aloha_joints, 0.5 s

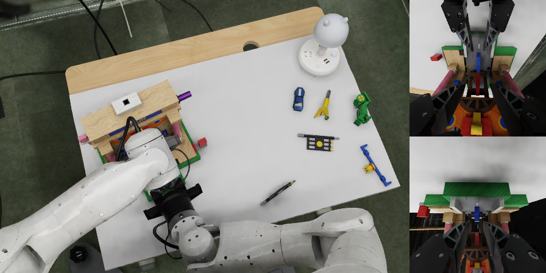R joints -68 -63 2 -88 -129 11 55, 379 -3 99, 85 17 -49, -20 98 0, 25. L joints 42 -71 -11 -90 64 -9 -81, 433 10 172, 37 6 -93, -19 98 -1, 50. Camera 83 -37 1230, 31 -8 -95, -26 -96 0
[0.724, -1.232, -0.198, -1.567, 1.109, -0.151, -1.412, 0.62, -1.181, -1.097, 0.034, -1.530, -2.248, 0.192, 0.968, 0.32]

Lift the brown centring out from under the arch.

[0.716, -1.255, -0.148, -1.470, 1.116, -0.141, -1.329, 0.30, -1.181, -1.097, 0.034, -1.530, -2.248, 0.192, 0.968, 0.33]
